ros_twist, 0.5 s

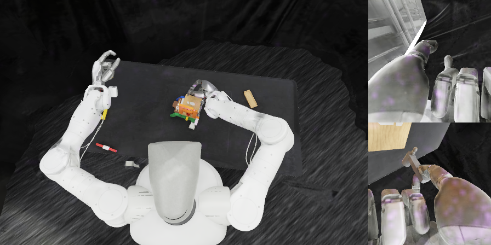R 567 -50 182, 17 73 -67, -87 43 24, 5, tips -38 -89 192, -39 -100 193, -24 -78 98, -3 -82 92, 18 -87 80. L 630 297 384, 60 -78 16, 80 57 -18, 28, tips -45 75 197, -44 110 196, -25 75 101, -5 78 96, 15 80 86. Camera 42 -27 1288, 30 1 -96, 2 -100 -1

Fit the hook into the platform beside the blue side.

right_twist: {linear: {x: 0.019, y: -0.013, z: -0.039}, angular: {x: -0.15, y: -0.12, z: 0.05}}
right_gripper: {position: 0.000}
right_thumb: {thumb_x: 0.000, thumb_y: 0.000, thumb_z: 0.000}
right_index: {index_x: 0.000, index_y: 0.000, index_z: 0.000}
right_middle: {middle_x: 0.000, middle_y: 0.000, middle_z: 0.000}
right_ring: {ring_x: 0.000, ring_y: 0.000, ring_z: 0.000}
right_little: {little_x: 0.000, little_y: 0.000, little_z: 0.000}
left_twist: {linear: {x: 0.000, y: 0.000, z: 0.000}, angular: {x: 0.00, y: 0.00, z: 0.00}}
left_gripper: {position: 0.030}
left_thumb: {thumb_x: 0.000, thumb_y: 0.000, thumb_z: 0.000}
left_index: {index_x: 0.000, index_y: 0.000, index_z: 0.000}
left_middle: {middle_x: 0.000, middle_y: 0.000, middle_z: 0.000}
left_ring: {ring_x: 0.000, ring_y: 0.000, ring_z: 0.000}
left_little: {little_x: 0.000, little_y: 0.000, little_z: 0.000}
